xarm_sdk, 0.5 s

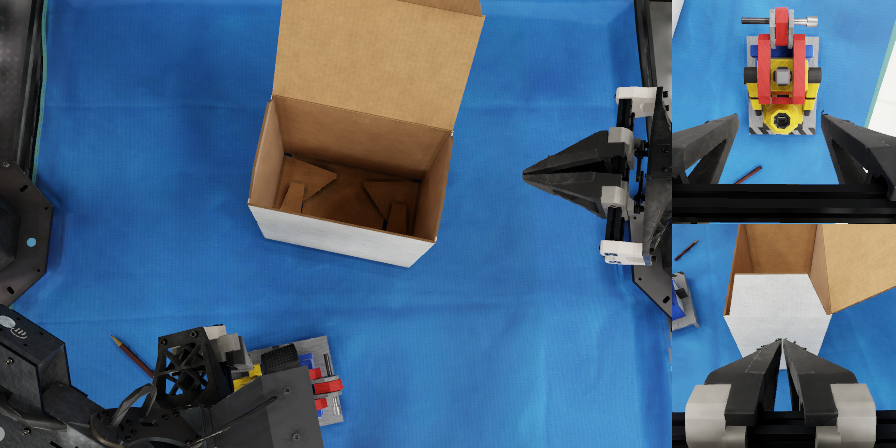R 32 -178 254, 15 85 -51, 99 -17 1, 0. L -182 89 210, 7 -36 -93, -98 -22 1, 61. Camera -129 24 789, 20 -2 -98, 1 -100 2
right.set_servo_cartesian([31.8, -178.5, 254.2, 178.5, -59.1, 81.7])
right.set_gripper_position(0)
left.set_servo_cartesian([-181.9, 89.0, 210.4, 179.5, -21.5, -77.1])
left.set_gripper_position(769)

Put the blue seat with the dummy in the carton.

right.set_servo_cartesian([31.8, -178.4, 254.0, 178.8, -59.1, 81.4])
left.set_servo_cartesian([-180.5, 78.0, 188.4, 179.7, -23.5, -77.2])
left.set_gripper_position(783)
